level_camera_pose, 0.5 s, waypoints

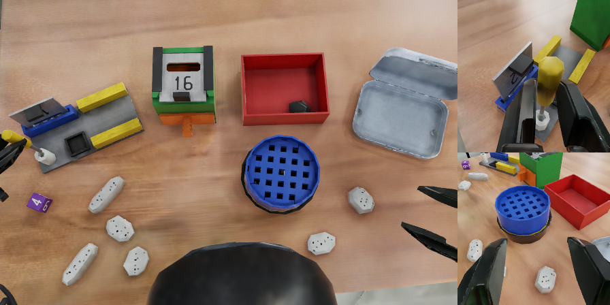R 250 515 56, -81 35 48, 52 4 85, 49. L -324 568 165, 48 44 76, 85 1 -53, 16. Camera 689, 0 97 25, 100 0 0
R563629264419535548552504585049 L419642291548544576585501447016

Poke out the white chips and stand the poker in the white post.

R562629264420535549553503585050 L418643291547545576585501447000
